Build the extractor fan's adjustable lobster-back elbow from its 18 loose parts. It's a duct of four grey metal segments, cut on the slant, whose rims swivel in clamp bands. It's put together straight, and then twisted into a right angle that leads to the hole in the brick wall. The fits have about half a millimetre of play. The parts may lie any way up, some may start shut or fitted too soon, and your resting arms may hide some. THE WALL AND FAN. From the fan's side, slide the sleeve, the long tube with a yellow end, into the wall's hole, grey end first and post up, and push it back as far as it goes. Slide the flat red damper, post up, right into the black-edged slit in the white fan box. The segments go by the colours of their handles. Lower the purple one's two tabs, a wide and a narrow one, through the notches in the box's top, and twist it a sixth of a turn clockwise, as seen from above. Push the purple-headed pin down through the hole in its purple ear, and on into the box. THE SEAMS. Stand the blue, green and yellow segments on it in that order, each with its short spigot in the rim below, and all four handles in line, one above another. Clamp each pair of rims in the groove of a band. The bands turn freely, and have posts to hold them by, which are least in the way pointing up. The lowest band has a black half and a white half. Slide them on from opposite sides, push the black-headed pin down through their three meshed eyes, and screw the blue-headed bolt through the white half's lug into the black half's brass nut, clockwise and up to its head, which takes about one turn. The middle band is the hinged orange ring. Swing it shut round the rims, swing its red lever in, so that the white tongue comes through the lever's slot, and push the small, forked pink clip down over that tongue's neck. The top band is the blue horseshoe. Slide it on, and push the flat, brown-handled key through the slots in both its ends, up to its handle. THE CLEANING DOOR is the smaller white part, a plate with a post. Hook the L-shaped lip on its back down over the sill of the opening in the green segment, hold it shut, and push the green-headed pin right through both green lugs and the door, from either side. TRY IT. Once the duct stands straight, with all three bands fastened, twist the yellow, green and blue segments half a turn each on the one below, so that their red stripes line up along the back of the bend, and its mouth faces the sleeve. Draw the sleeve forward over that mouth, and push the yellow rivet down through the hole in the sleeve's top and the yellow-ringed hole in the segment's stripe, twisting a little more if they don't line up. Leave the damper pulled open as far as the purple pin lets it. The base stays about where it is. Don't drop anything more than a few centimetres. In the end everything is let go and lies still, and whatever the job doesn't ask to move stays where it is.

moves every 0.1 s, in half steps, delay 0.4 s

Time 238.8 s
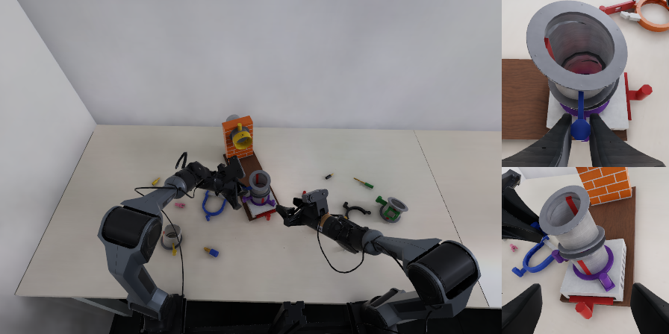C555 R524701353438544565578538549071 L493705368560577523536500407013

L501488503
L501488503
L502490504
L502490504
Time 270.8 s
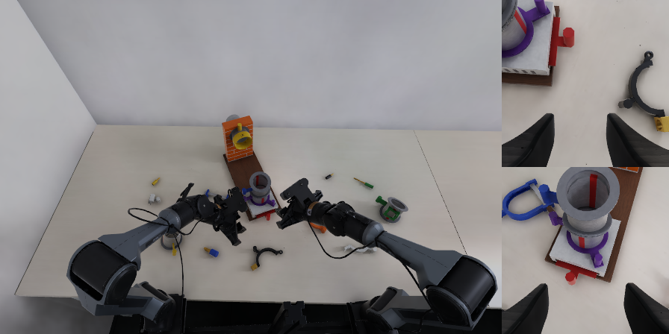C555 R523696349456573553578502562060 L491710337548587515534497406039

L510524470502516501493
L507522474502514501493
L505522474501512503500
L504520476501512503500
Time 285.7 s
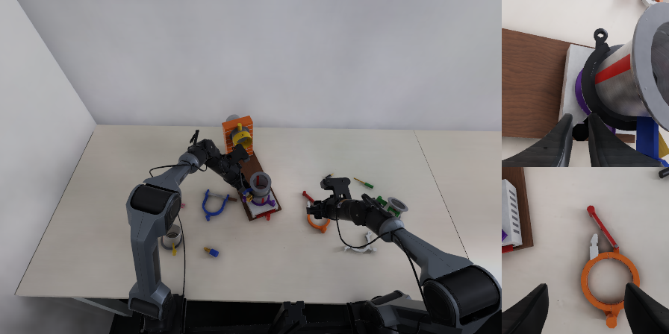C555 R557708350480588544598520505060 L493712378552585501541476412011

R548526459473538516500
R543524456474538519500
R538522456474538519500
R534520455474540519500
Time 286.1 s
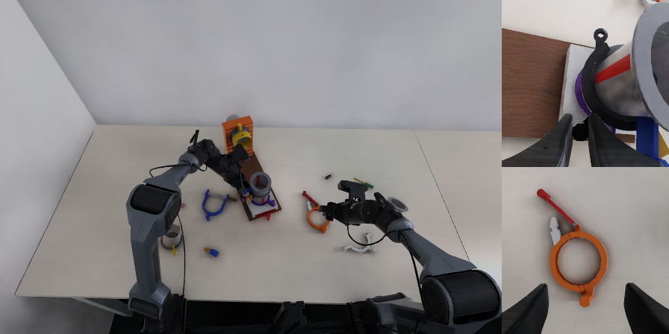C555 R566712346483591537595525483060 L493712378552585501541476412011

R529518455475540520500
R525516454475540520500
R520516454476540523500
R518512454478540524500
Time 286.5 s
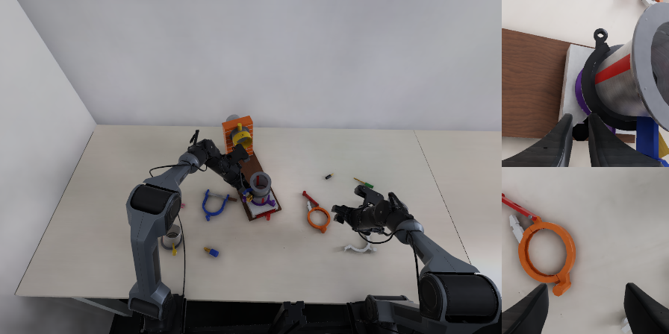C555 R574715341483594529586529459060 L493712378552585501541476412011

R515512455478540524500
R509508456479538525500
R506506458481538526500
R501504458480538527500
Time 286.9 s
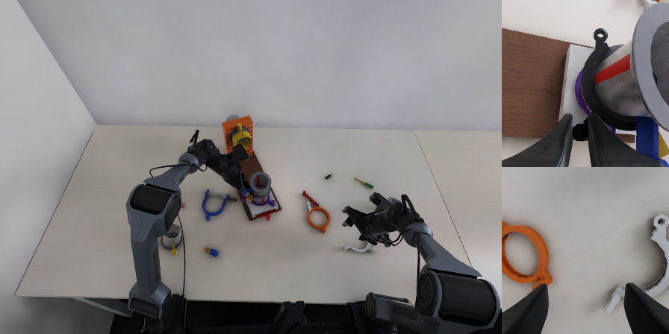C555 R580717335480595523571531437060 L493712378552585501541476412011

R499504461482538529500
R497502465482540529500
R496500466483540530500
R494500470483540530500
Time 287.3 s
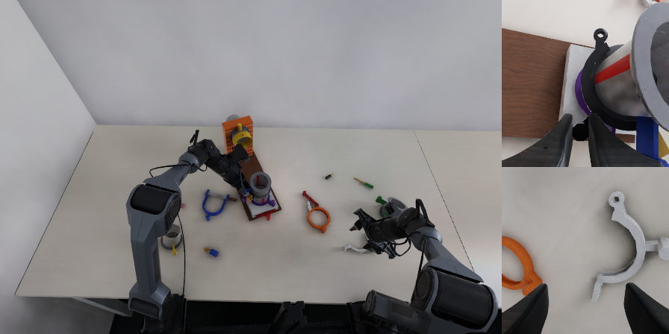C555 R583718329473594520549531419060 L493712378552585501541476412011

R494498472485540531500
R495498478486540529500
R498498482488540530500
R498500484487540532500
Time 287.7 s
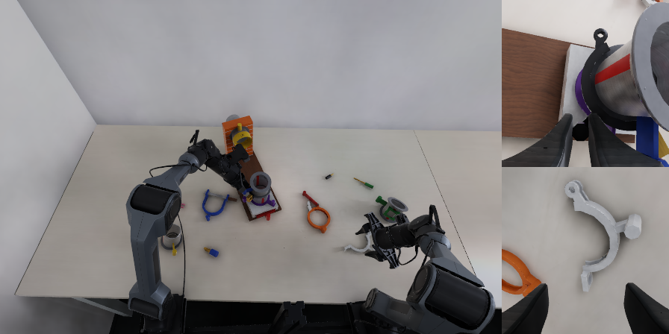C555 R585718325467592520528530409060 L493712378552585501541476412011

R500502486487540532500
R503502488487540532495
R505502492488540530495
R509502494488542530491
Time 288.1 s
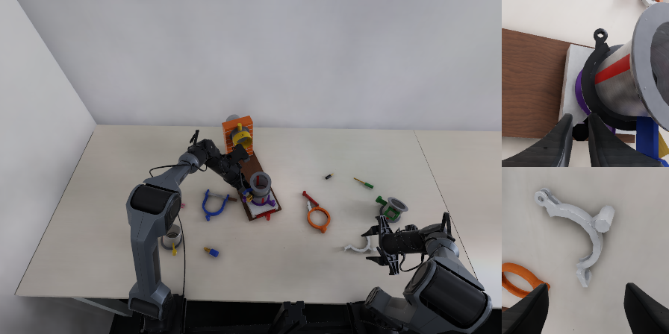C555 R588718322460588525499527404060 L493712378552585501541476412011

R512502496489542531493
R517504496489542531491
R518504498490542530493
R522504500491538528491
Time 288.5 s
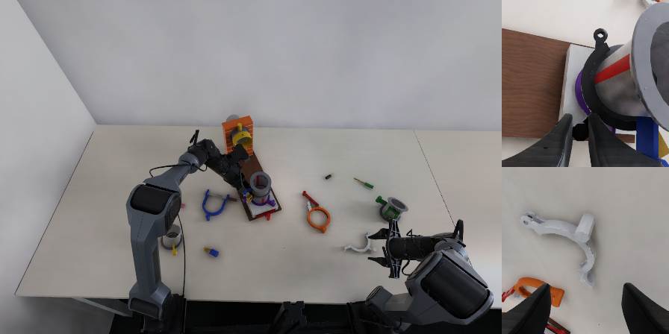C555 R591718321457585529477521405053 L493712378552585501541476412011

R522504500494534524493
R519502500496528521500
R509500504497518515500
R507498504497514515494
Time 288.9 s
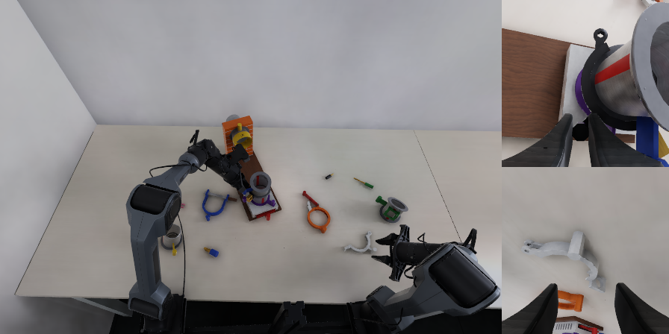C555 R596720320454582535453512413042 L493712378552585501541476412011

R507498504497514515494
R509500504499516516500
R511500502499516516500
R511500502499516516500
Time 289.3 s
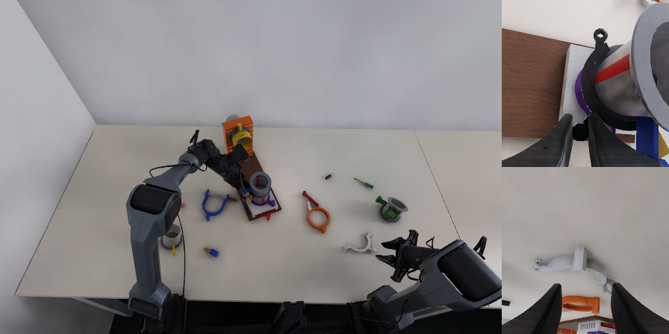C555 R599721320454580539441506419035 L493712378552585501541476412011

R505498503500512512500
R498496506501508510500
R494496506501504510500
R494496506502502508500
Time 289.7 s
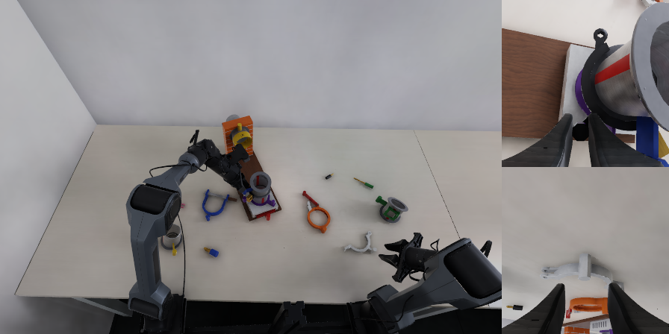C555 R602722319455579542435502424033 L493712378552585501541476412011

R494496506502502508500
R494496506502502508500
R495496504500500507500
R496496502
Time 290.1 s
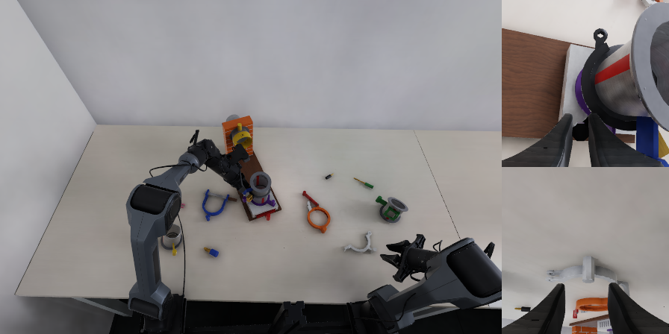C555 R602722319455578543433502426033 L493712378552585501541476412011

hold
hold
hold
hold
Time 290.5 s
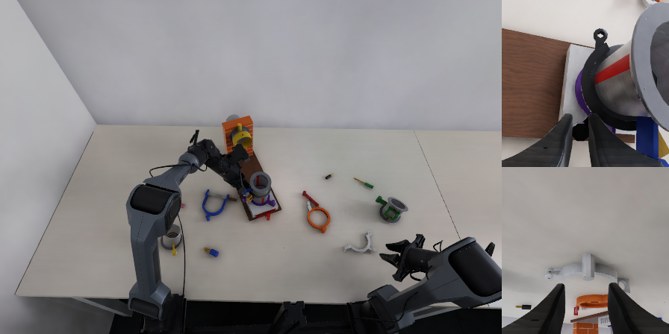C555 R602721320453577543432500427033 L493712378552585501541476412011

hold
R488516507
R481528511
R481530511501498498500
R481530511499498497494
R482528510499498497494
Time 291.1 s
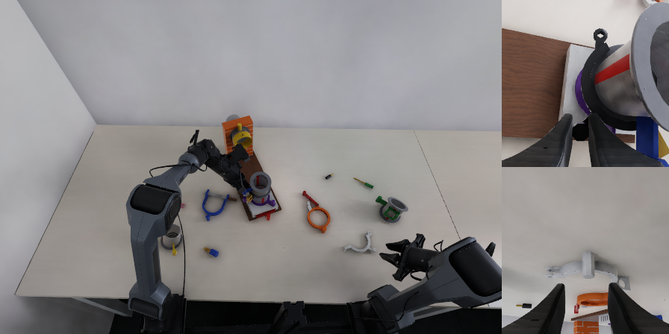C555 R602722320452576543432499427033 L493712378552585501541476412011

R483526508
R486520503
R489518502
R489518502
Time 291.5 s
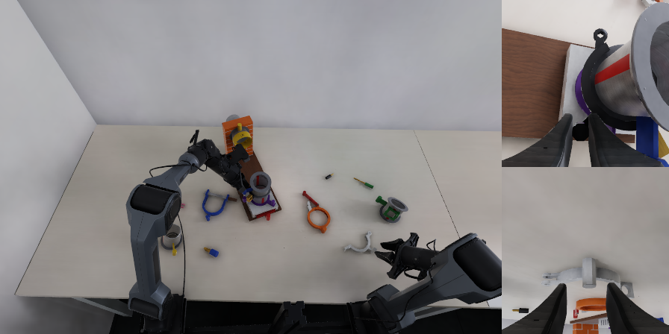C555 R599726323452576543433499426028 L493712378552585501541476412011

R486518503
R486518503
R487516501
R489512498
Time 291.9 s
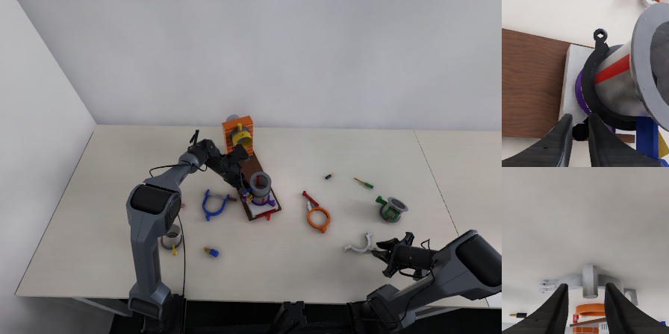C555 R598728324452576543432499426028 L493712378552585501541476412011

R493508496
R494506494
R494506494
R494506494
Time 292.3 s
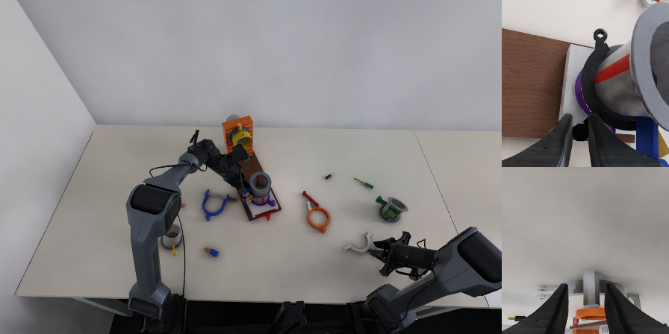C555 R597730325452576543432499426028 L493712378552585501541476412011

R494504494
R497502498
hold
hold
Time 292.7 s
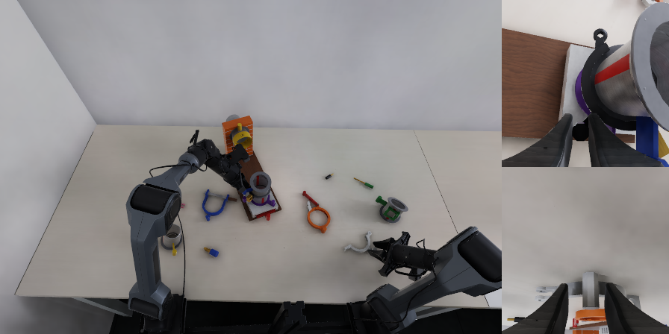C555 R596730325452577543432499426028 L493712378552585501541476412011

R500500500500500500478
R500500500500500500478
R500500500500500500491
R500500500500500500495
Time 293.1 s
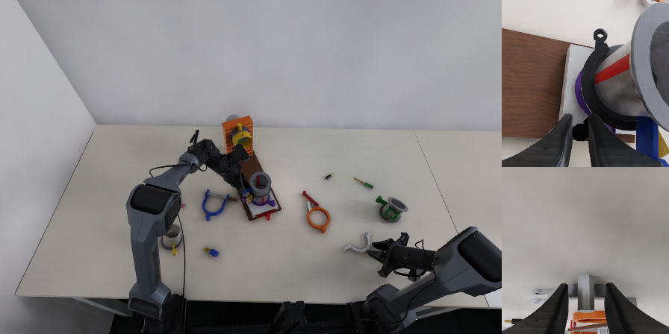C555 R596731324452577542433499426028 L493712378552585501541476412011

R500500500500500500495
R500500500500500500495
hold
hold
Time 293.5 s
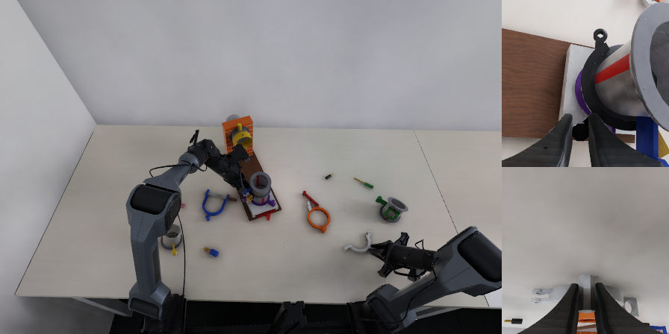C555 R596730325452577542433499426012 L493712378552585501541476412011

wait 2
R498470511497498501490
R496440521494494501490
R488440545490490501490
R477452561486484500490
R469466573484482499490
R464470574487484499490
R454474570488486500490
R449478567488486500490
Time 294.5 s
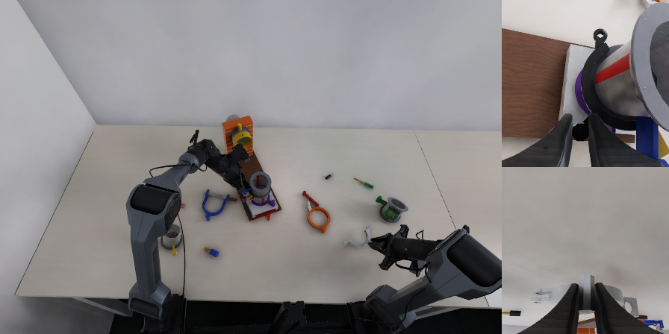C555 R593724330450579536437495422012 L493712378552585501541476412011

R467486543491490499490
R463484538491492499490
R454482542492490497490
R440478552492488497490
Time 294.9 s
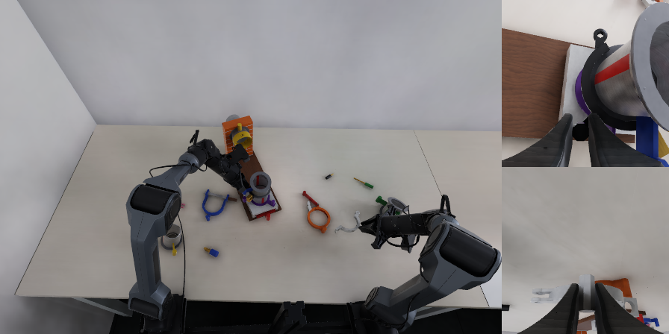C555 R585720344448582525445490417012 L493712378552585501541476412011

R459484538496492500490
R455484533496494500490
R446482532494494498490
R432478539494492498490
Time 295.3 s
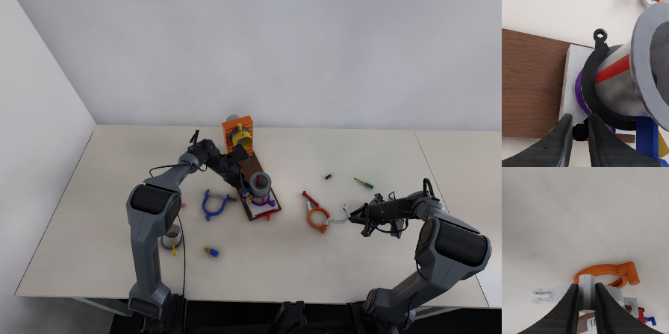C555 R578718350448583519449488415012 L493712378552585501541476412011

R454482530497494498490
R452482526497494498490
R442480524497494498490
R427476529497492498490
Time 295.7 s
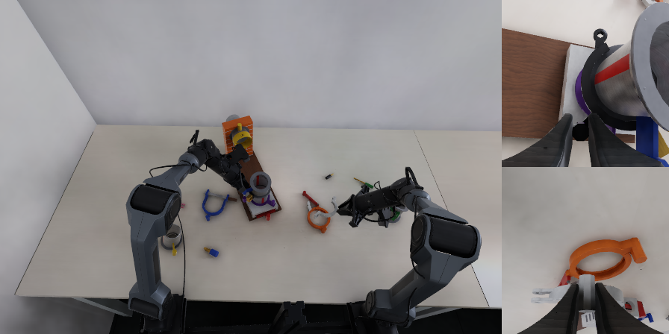C555 R569716355447584515453486413012 L493712378552585501541476412011

R448480521
R449480517498496499490
R440480516498494499490
R424476518498494499490
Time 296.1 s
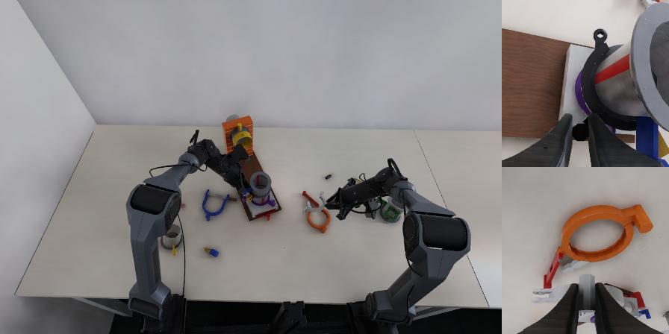C555 R559714359447584511457484411012 L493712378552585501541476412011

R446480513
R447480508498496499490
R440480509498496499490
R425476509498494499490
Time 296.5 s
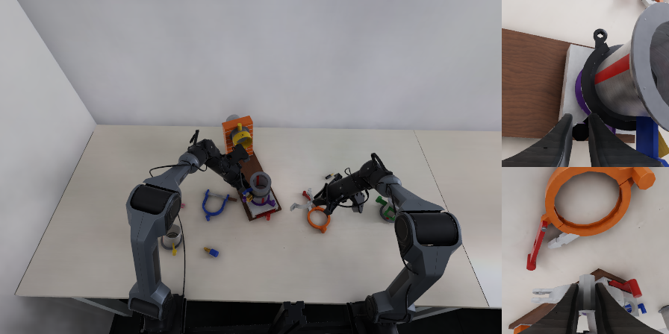C555 R548712361447585508460483410012 L493712378552585501541476412011

R445480507
R451482506
R455484507500498500490
R457484508
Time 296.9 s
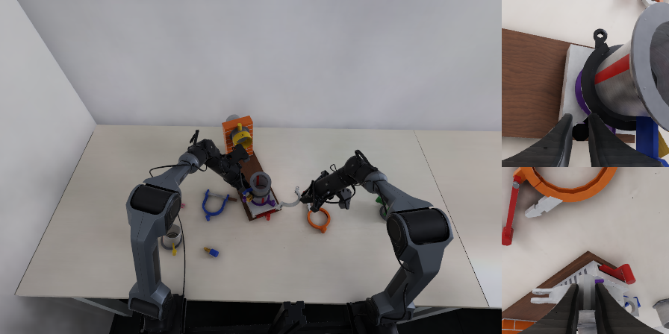C555 R537710362447585505462482409012 L493712378552585501541476412011

R459484509500498500490
R472486510
R480490513
R483492515
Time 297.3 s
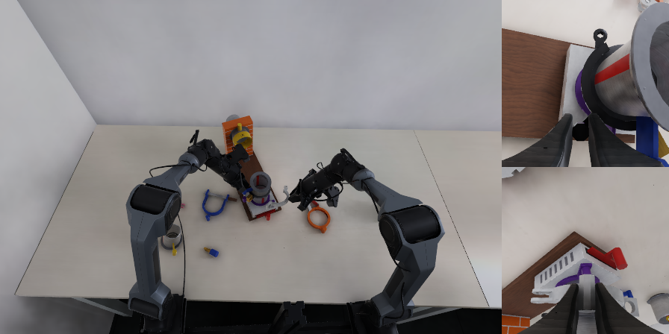C555 R528708361447585503464480409012 L493712378552585501541476412011

R483494515
R485492516
R485492516
R485492516
